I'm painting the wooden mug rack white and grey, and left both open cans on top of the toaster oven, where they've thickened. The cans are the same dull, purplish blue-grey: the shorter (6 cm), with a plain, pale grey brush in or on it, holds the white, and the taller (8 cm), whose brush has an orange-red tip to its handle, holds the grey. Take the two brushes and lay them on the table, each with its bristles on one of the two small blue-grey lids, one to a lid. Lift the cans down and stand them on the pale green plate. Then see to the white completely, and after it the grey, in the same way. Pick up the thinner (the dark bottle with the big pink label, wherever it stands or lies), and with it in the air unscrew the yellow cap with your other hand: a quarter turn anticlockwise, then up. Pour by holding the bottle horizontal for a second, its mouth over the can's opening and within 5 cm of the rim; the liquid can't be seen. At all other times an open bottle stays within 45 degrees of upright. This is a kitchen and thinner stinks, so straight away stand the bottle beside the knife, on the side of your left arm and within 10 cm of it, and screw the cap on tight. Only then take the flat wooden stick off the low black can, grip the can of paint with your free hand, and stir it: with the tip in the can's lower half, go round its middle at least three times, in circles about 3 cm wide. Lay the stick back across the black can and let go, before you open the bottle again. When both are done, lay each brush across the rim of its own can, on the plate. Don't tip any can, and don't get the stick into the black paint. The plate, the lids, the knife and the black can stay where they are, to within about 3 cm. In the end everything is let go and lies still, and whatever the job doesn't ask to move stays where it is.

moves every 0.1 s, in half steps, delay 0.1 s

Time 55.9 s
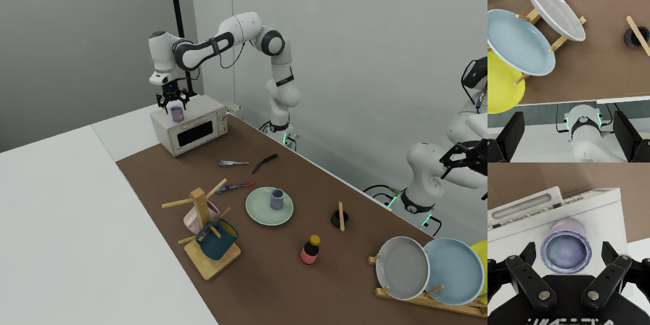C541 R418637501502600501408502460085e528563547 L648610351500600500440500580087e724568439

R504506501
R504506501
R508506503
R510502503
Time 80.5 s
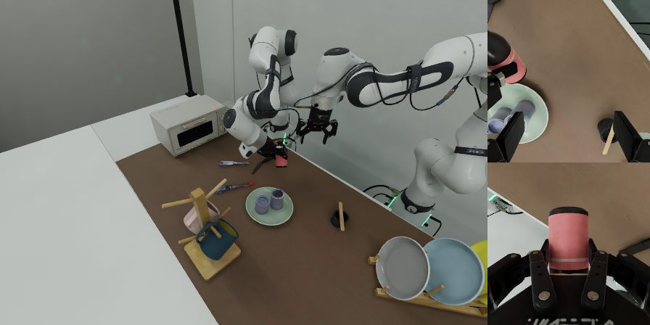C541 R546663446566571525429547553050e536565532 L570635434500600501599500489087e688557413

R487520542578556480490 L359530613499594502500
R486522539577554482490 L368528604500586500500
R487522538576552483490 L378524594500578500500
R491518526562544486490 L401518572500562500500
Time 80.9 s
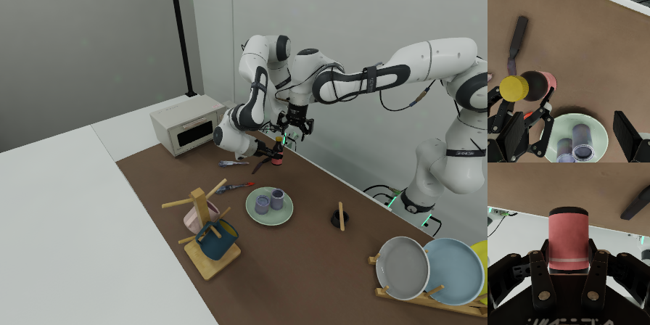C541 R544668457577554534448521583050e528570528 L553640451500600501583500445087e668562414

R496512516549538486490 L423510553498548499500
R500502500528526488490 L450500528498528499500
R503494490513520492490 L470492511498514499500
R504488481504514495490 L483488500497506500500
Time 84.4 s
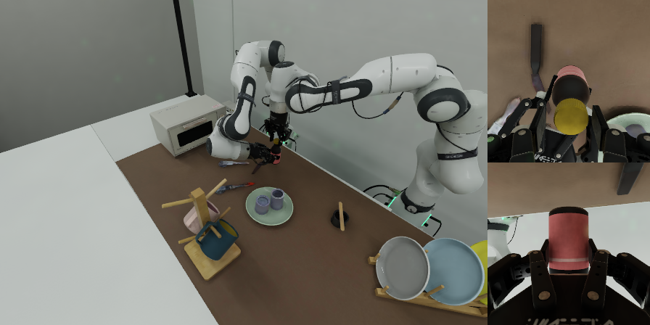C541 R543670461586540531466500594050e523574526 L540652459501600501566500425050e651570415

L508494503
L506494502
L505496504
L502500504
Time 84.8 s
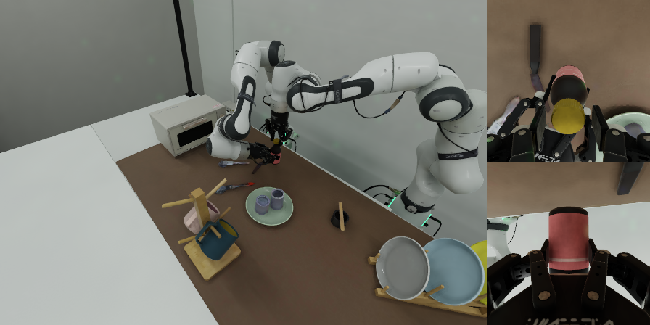C541 R543670461586540531466500594050e523574526 L540651458501600501566500425050e652570415

L499502504
L499502504
L499502504
L498502503
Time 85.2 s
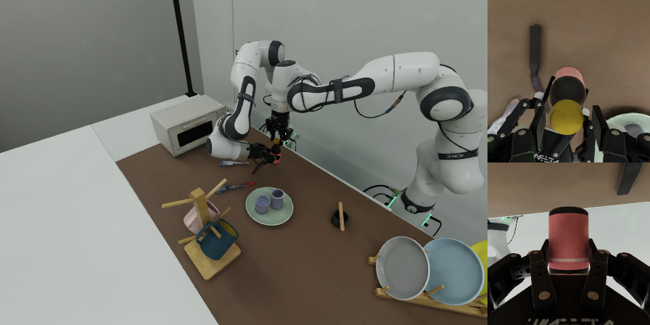C541 R543670461586540531466500594050e523574526 L541651459501600501567500425050e652570415

hold
hold
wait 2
L497502500500500500460
L497502500500500500460
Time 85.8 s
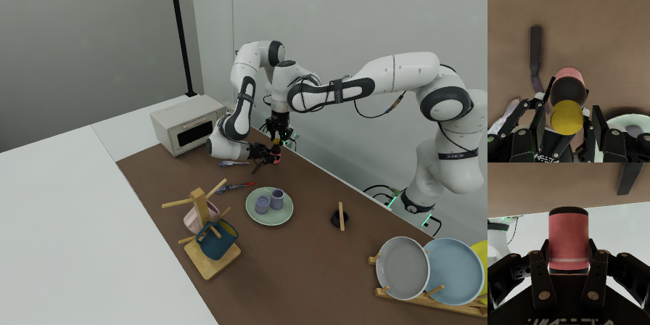C541 R543670461586540531466500594050e523574526 L541651459501600502567501425049e652570415

L497502500500500500460
L500502500500500500469
L500502500500500500469
L500502500500500500469
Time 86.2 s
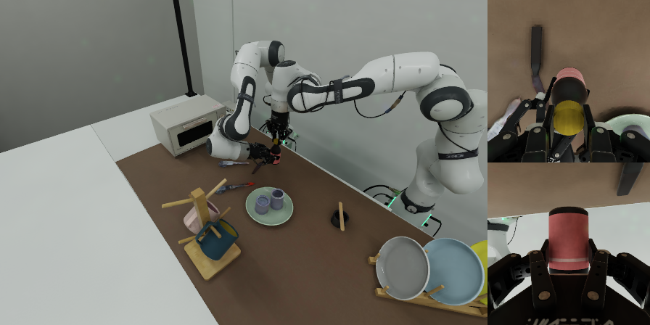C541 R543670461586540531466500594050e523574526 L541651459501600502567501425031e652570415

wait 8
L500500500500486500490
L500500500500470500490
L500500500498446499490
L500500500500428497490
L500500500500416497490
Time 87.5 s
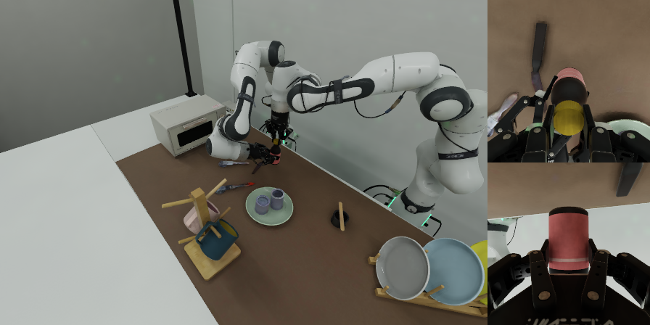C541 R543671461586540532466500594050e523574526 L541651459501600502577501436031e652570415

L500500500500412497490
R503496500 L500500500498412499490
R503496500 L500498500497414498490
R503496500 L501498498497414498490
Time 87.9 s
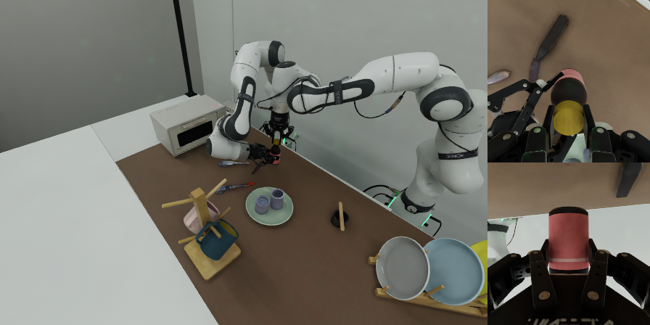C541 R543671461586541532465500594050e523574526 L540651459501600503596500473031e652570415

R503494500 L501498498497416498490
R503494500 L501498498497418498490
R503494500 L501496498497418498490
R503494500 L501494498497426498490
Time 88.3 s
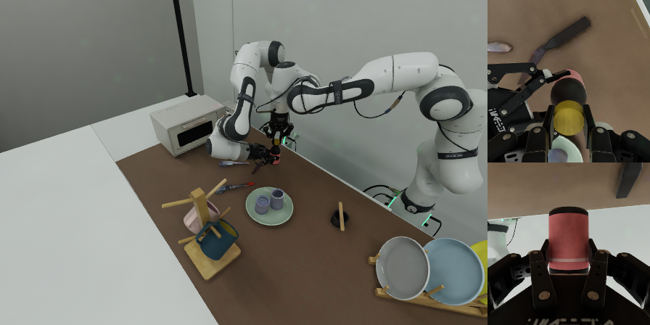C541 R543671461586541532465500594050e522574526 L540652459501600503599498514031e652570416

R503494500 L501494498496432499490
R503494500 L501492498496436499490
R504494498 L501492498496438499490
R504494498 L502492497497444500490
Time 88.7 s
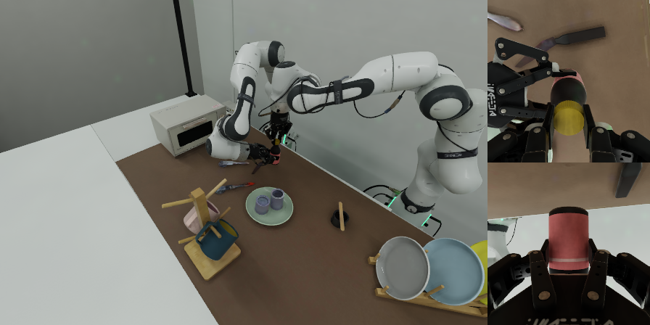C541 R543671461586540532465500594050e522574526 L540652459501600503589498545031e652570416

R504494498 L502492497498450499490
R504494498 L501494498498466499490
R504496498 L501494498497478500490
R503496500 L501496498497488500490
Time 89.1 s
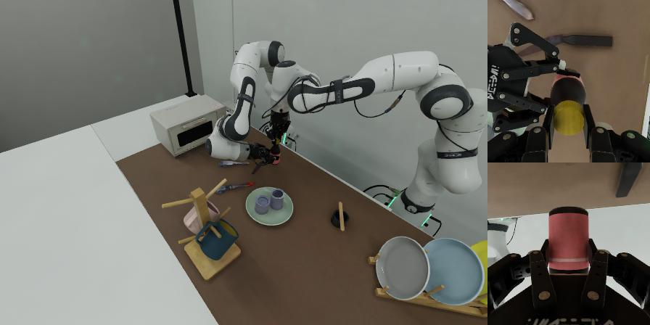C541 R543671461586540532465500594050e522574526 L540651459501600503578497563031e652570416

R503496500 L501496498497490500490
R503496500 L501498498497492500490
R503498500 L501498498497492500490
R503498500 L503498500497494500490
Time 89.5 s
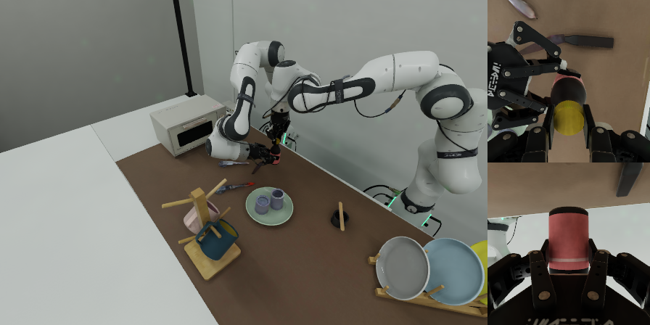C541 R543670461586540532466500594050e522574526 L540651459501600503576497565031e653569417

hold
hold
hold
hold
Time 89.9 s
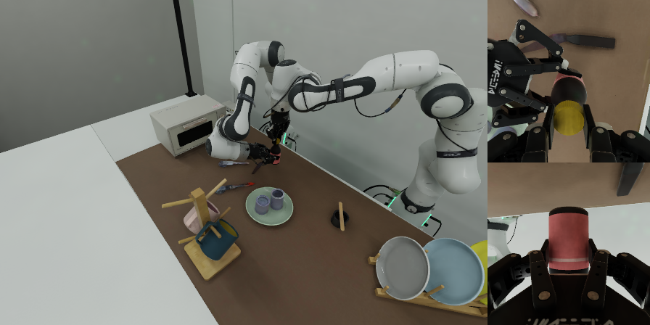C541 R543670461586540532466500594050e522574526 L540650459500600502574498567031e653569417

hold
L501480498
L501460498
L501442498
R497504500 L498430499
R495508504 L518440506500504500490
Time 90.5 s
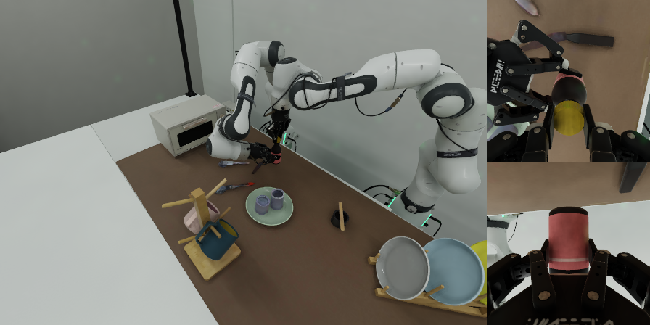C541 R544669460587539531466501594050e523574526 L541647458501600502574498567031e654569417

R495510504 L542456510500508500490
R481490506500512510490 L589474520500512497490
R468470507500522517490 L626484527500518497490
R441450482498540526490 L668488530498524499490
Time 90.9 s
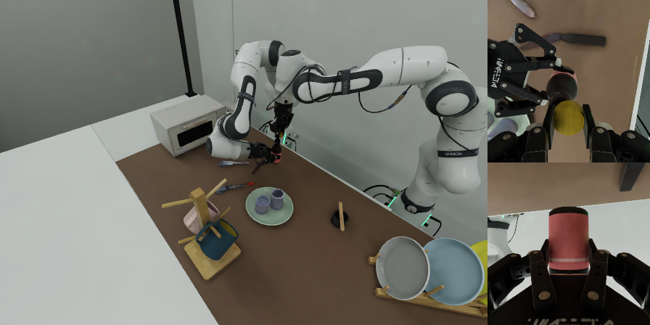C541 R543668460587540531467499594050e524573527 L545643461501600502576498566031e658567417

R420436460497554535490 L692486528499528502490
R409448427496556536490 L705488527499530504490
R407466403494554535490 L710490523499530504490
R412494382496546529490 L690492516498526506490
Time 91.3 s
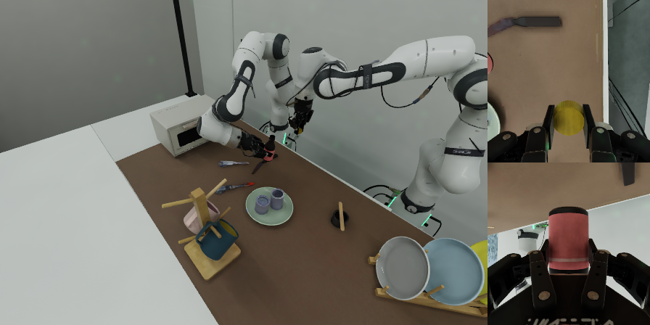C541 R532659452584553510490497599050e528568533 L570642468504600502582496557031e676560416

R415512365498540523490 L670496514498524506490
R416526353499534519490 L627496508500520507490
R417536342499530514490 L597498506501518506490
R416544336499526512490 L556498501501514506490
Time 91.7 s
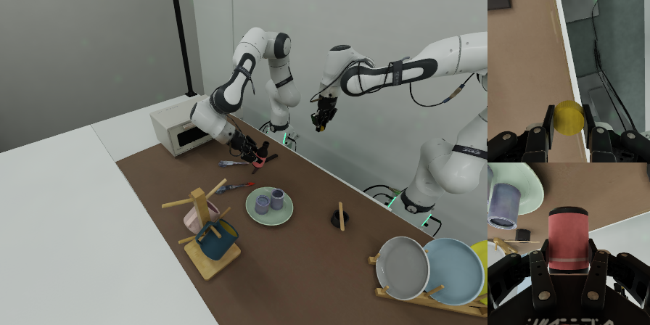C541 R522657435576565492512498599050e529568533 L594641471503600501587497549031e696557414

R416552333499524509490 L527498500500510503490
R418560340501522513490 L510498503500508503490
R418566350502518518490 L504498505500508503490
R436580390509512536490 L502496504500508503490
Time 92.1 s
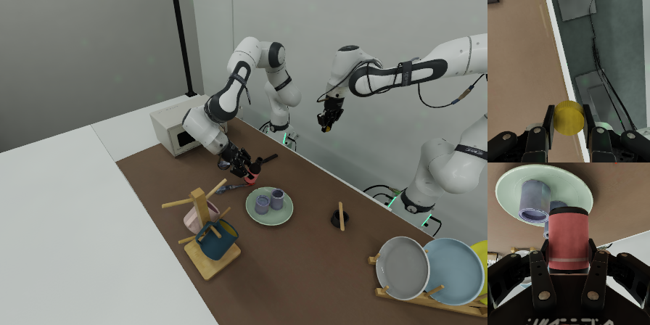C541 R513661414570569481525500597050e523576524 L599641471502600501588497548031e702557413

R453592424514506552490 L502496504500508503490
R469596458518502564490 L502494504500506503490
R478594476520498571490 L502496501
R472578495522498572490 L501496498
